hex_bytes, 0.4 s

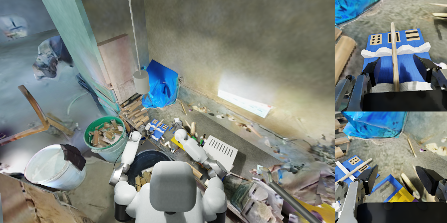R 98 1077 839, -3 54 84, 99 -10 10, 70. L -150 1234 856, 38 62 68, 84 7 -54, 58. Camera 1335, 1 74 67, 100 -1 0

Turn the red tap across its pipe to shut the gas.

74A7CE79399A6BE31787A8027F08487E87D081272D
